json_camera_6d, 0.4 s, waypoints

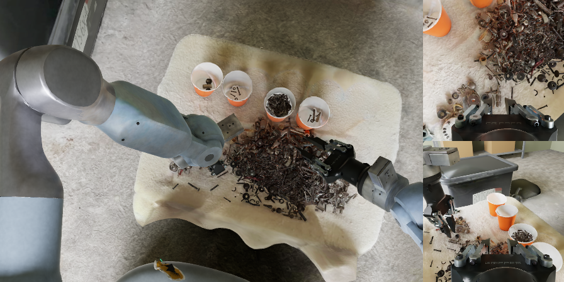R 203 6 1172, -63 -40 67, 67 -72 20, 30. L 8 52 1287, 11 18 98, 53 82 -21, 22. Camera 1302, 0 -27 -96
{"right": {"position": [0.203, 0.006, 1.172], "rotation": [-0.399, -0.572, -0.717, 0.671, -0.715, 0.197], "gripper": 0.030}, "left": {"position": [0.008, 0.052, 1.287], "rotation": [0.839, -0.544, 0.007, 0.533, 0.819, -0.215], "gripper": 0.022}}

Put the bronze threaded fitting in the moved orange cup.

{"right": {"position": [0.203, 0.006, 1.172], "rotation": [-0.399, -0.571, -0.717, 0.670, -0.716, 0.197], "gripper": 0.030}, "left": {"position": [0.008, 0.063, 1.317], "rotation": [0.840, -0.542, 0.009, 0.532, 0.820, -0.210], "gripper": 0.021}}
